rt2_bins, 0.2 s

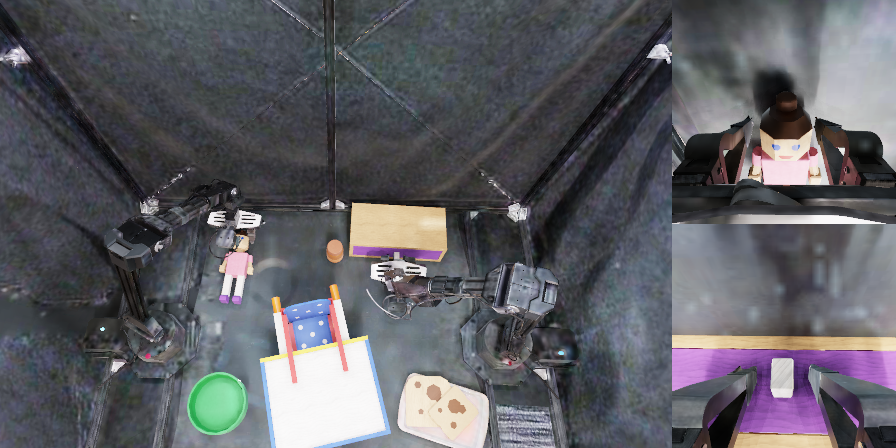R 244 -190 47, 63 -5 -77, 6 100 -2, 39. L 302 283 27, -26 1 -97, -4 -100 0, 64. Camera -231 -23 1260, 43 1 -90, 2 -100 0

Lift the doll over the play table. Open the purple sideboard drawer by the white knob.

0 128 128 127 127 128 128 100 127 128 128 128 128 128 1
